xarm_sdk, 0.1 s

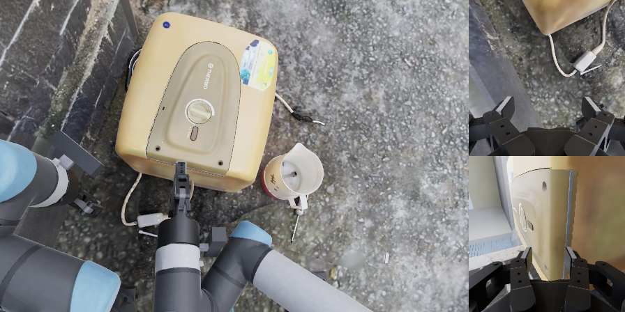R 355 97 365, 92 -1 -40, -40 11 -91, 42. L 332 308 315, 0 1 -100, -65 -76 0, 85. Camera 271 87 957, 20 -17 -96, -4 -99 17
right.set_servo_cartesian([355.0, 97.4, 365.0, -113.8, 5.4, -93.1])
right.set_gripper_position(422)
left.set_servo_cartesian([331.5, 308.0, 314.5, -179.8, 0.3, -40.4])
left.set_gripper_position(849)

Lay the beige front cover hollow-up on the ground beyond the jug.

right.set_servo_cartesian([356.4, 96.7, 351.6, -105.0, 3.1, -92.4])
right.set_gripper_position(425)
